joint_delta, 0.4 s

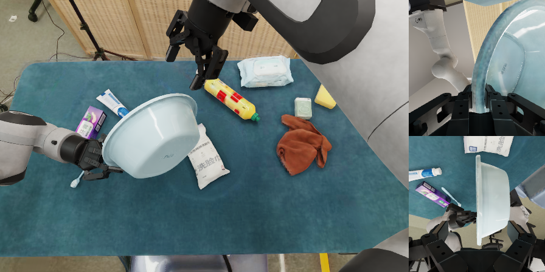R joints -6 26 29 -77 21 86 28, 548 48 391, -41 42 -81, -77 -63 6, 85. L joints 17 35 10 -119 -55 59 -53, 387 207 215, -30 -94 17, 95 -27 16, 11. Camera 233 -19 837, 37 3 -93, 6 -100 -1

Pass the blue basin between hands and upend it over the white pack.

R501501500500499503501500 L500504500504500499501489
